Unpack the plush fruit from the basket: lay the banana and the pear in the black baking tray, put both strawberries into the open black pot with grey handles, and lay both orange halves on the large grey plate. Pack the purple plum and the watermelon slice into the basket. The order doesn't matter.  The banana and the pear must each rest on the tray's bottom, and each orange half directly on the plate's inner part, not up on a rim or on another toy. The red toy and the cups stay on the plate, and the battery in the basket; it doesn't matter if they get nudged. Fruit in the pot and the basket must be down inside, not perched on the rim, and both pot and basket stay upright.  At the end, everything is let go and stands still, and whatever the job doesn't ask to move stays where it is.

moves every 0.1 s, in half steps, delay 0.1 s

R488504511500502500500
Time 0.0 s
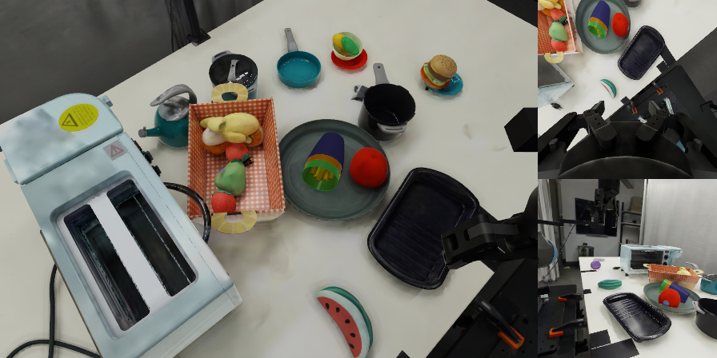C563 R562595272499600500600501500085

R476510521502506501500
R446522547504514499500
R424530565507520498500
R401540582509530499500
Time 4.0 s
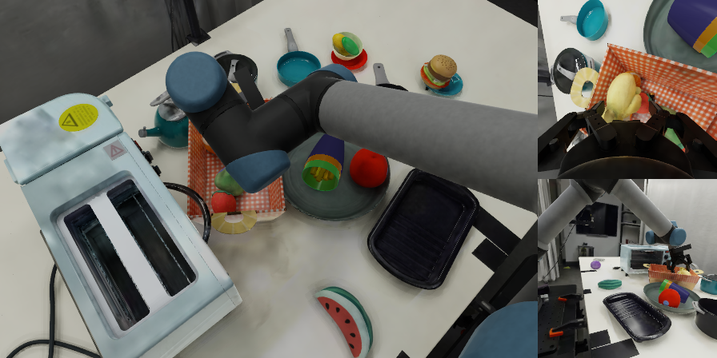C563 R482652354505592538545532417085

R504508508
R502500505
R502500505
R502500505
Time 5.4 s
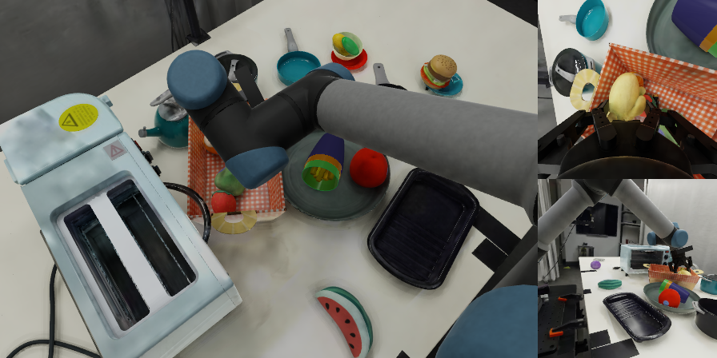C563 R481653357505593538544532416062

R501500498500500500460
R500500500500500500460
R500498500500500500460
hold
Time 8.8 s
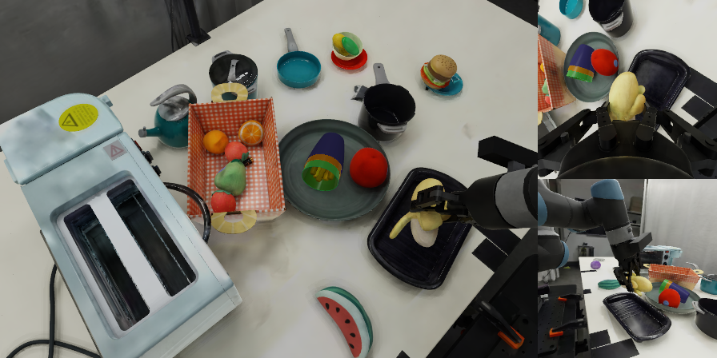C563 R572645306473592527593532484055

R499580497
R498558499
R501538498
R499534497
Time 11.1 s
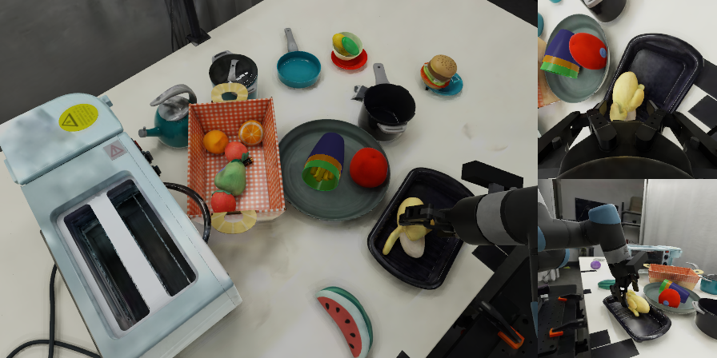C563 R573655304473593526594532484078

R453430520498502495500
R408442544494502492500
R388450554491502488500
R370464563489502488500
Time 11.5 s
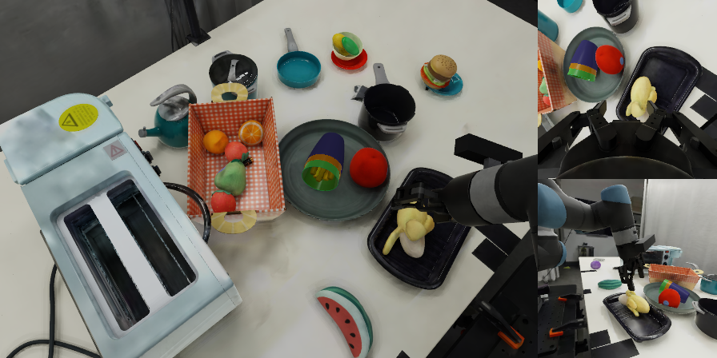C563 R563643309477594524594528483078

R370470563488502487500
R369480565486504485500
R368484564486504485500
R368492564484504484500
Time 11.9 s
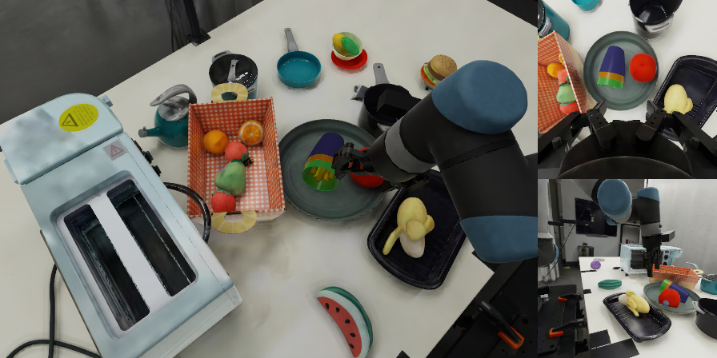C563 R539638320486597517596518479078

R368496564484502484500
R368500564487502483500
R368502564487502483500
R368508564488504485500
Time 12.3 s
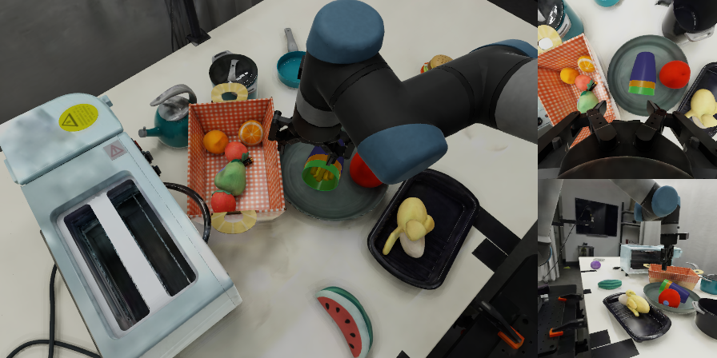C563 R515637333496600508597506476078

R368510564488504487500
R378512557491502490500
R388512554493502491500
R419512537496500494500
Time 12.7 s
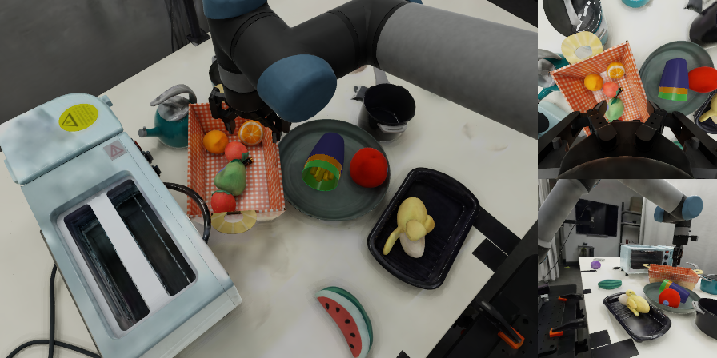C563 R492638344504600501597497474078

R442510526496500494500
R473508510
R488506504
R499504497
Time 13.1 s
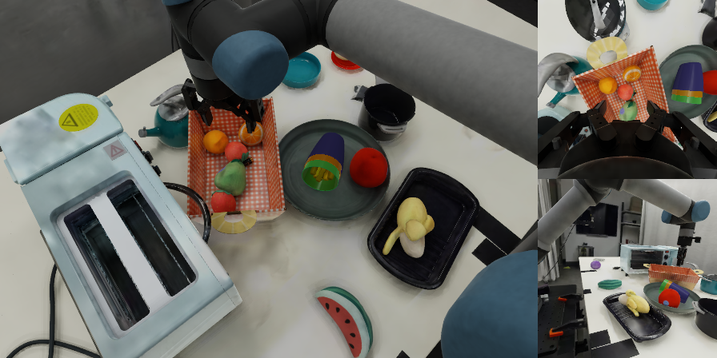C563 R482639349507600499596493475078

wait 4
R500514500501492503492
R503528499501482504492
R503554499503454510493
R504568499504432514500
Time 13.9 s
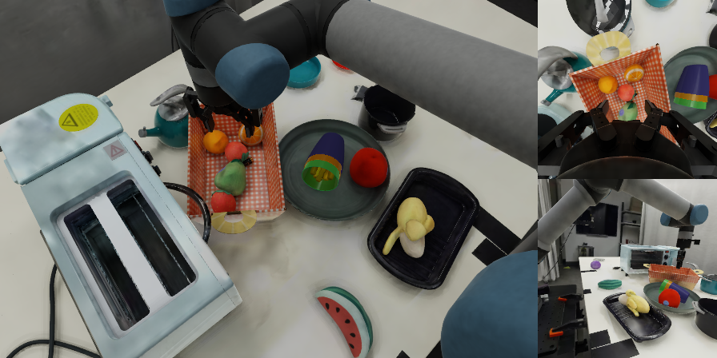C563 R482643348505600500598495483070

R504572501504446512500
R502562505502474507500
R502546505
R502536505
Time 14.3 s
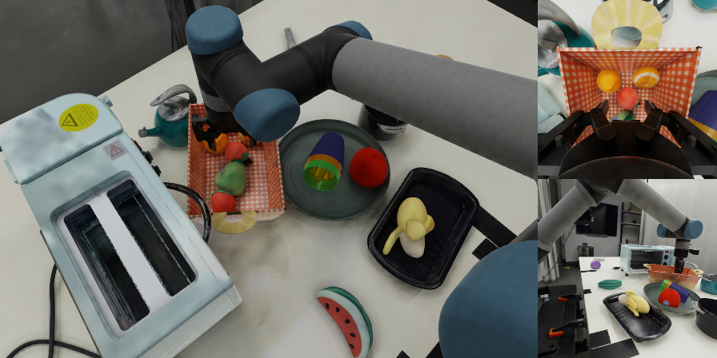C563 R482656348499600502599501511070

R503526503
R503526503
R503518503
R503510503
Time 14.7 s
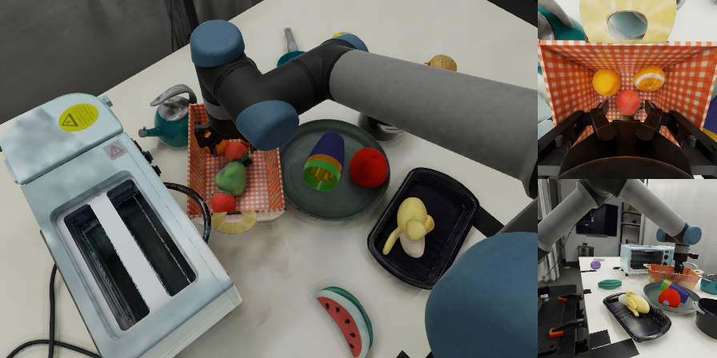C563 R482661348499600502599501511070

R503502503
R503500503
R503500503
hold
hold
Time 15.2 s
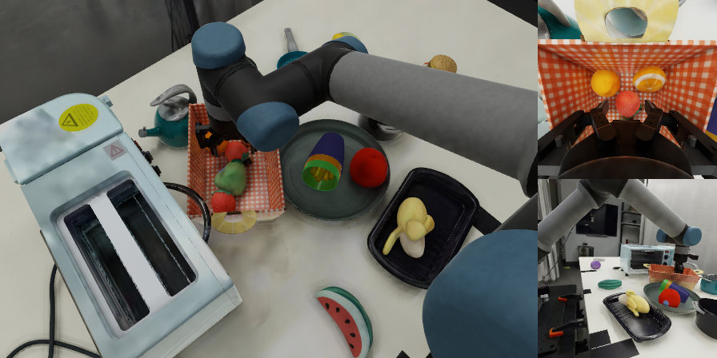C563 R482661348499600502599501511070

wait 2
R500500500500502500460
R500500500500502500460
R500500500500502500460
R500500500500500500460
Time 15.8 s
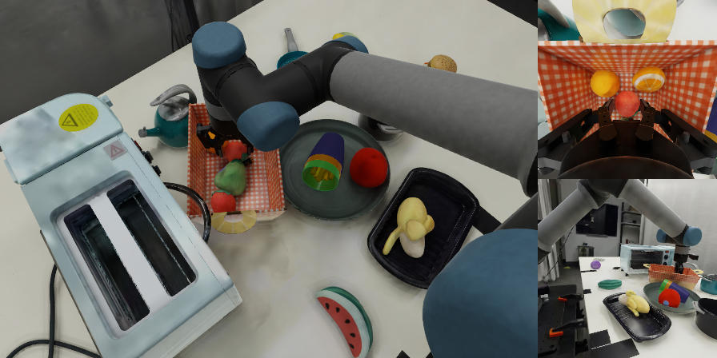C563 R482661349499600502599501510044

R500500500500500500463
R500500500500500500463
R500486500502500501463
R502472501
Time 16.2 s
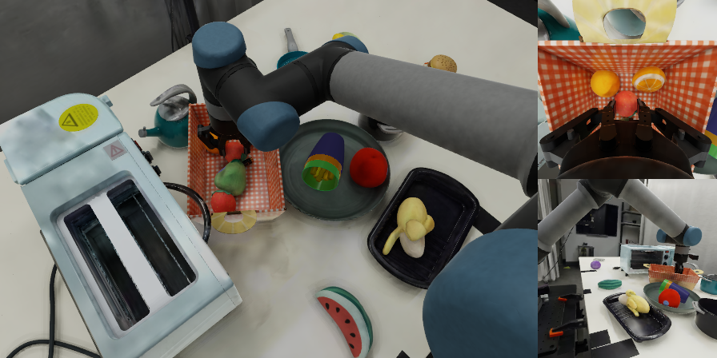C563 R482661349499600502599501510037

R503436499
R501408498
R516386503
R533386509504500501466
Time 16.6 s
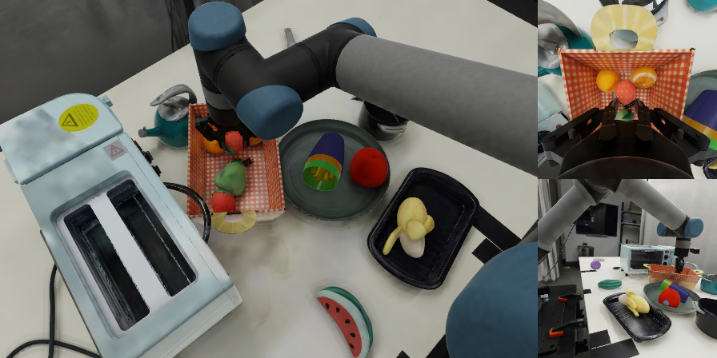C563 R483651348499600502599501510029

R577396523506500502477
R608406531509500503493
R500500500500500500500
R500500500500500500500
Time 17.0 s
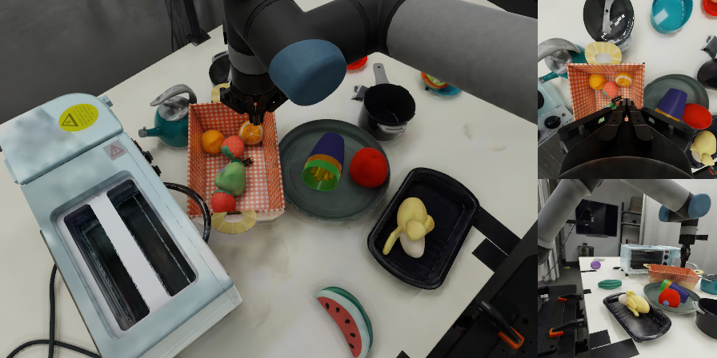C563 R496635352498600505599502510001

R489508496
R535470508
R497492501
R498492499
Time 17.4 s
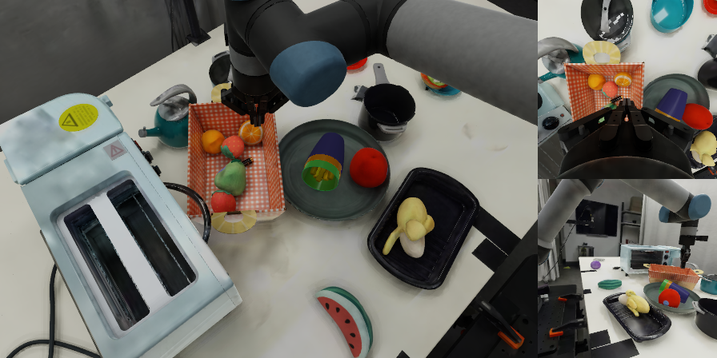C563 R495637351498600504600501510001

R496492499
R490494486499510502540
R484498473499520504540
R471502450495548509540
R460504433493570513540
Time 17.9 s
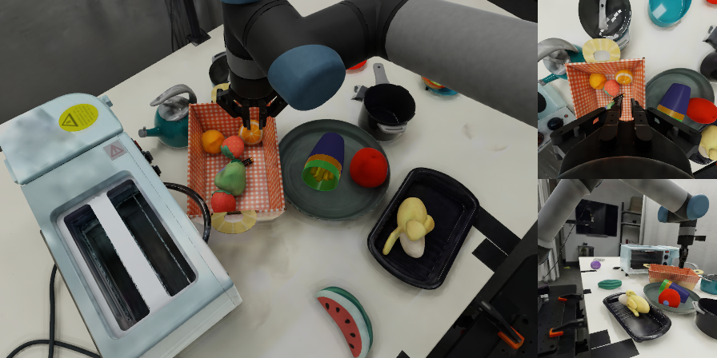C563 R493637348497600503600503501024

R455504423489588513540
R456504421487588512537
R465502437488564509525
R471500450494540506511
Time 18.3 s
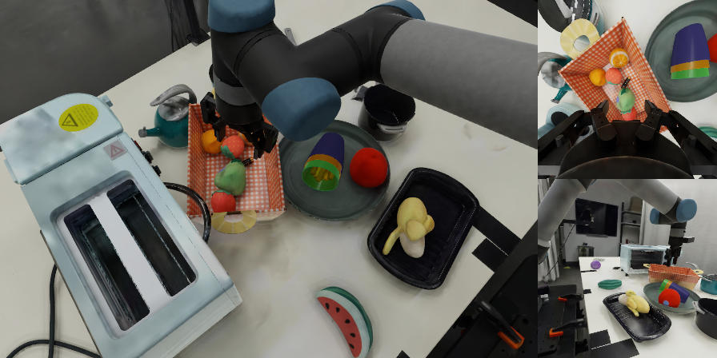C563 R486638336490600500587508451075

R485496476499516504500
R492496487499506502500
R497496497
R499496497
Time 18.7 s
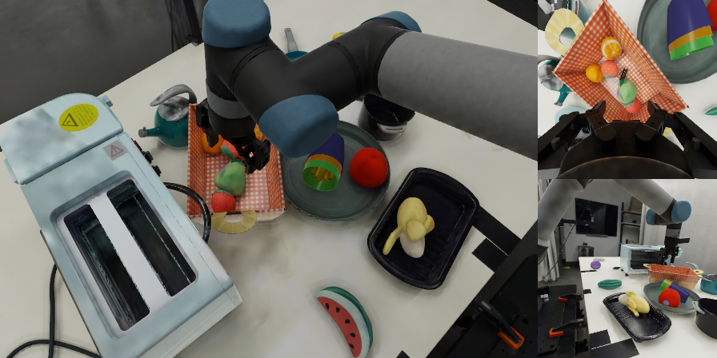C563 R484639331488599499580509440080

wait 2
R496510501
R495522502
R491558501
R489586500
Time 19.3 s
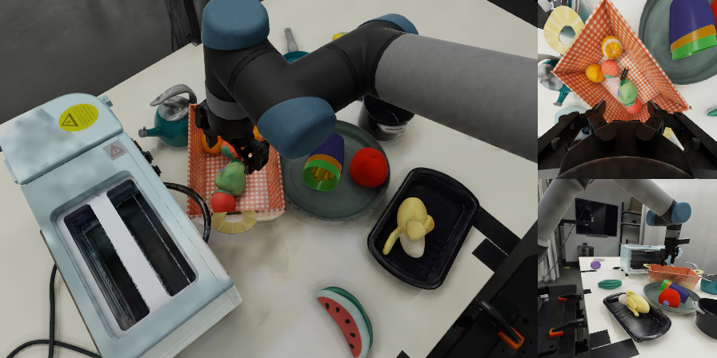C563 R483641332488599499580509440080

R489596500
R492586499
R494566498
R495550496
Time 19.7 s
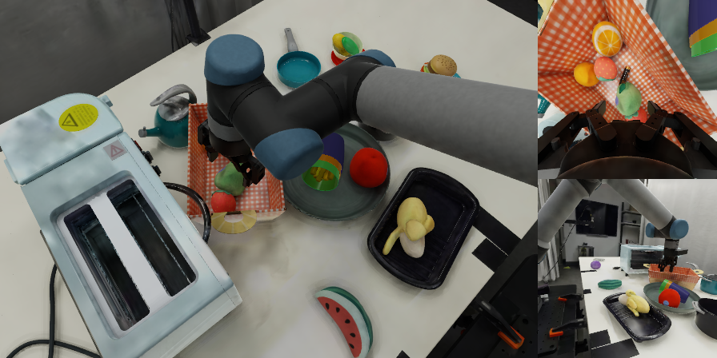C563 R481655332488599499580509441080

R497538497
R497536497
R499526497
R499516496
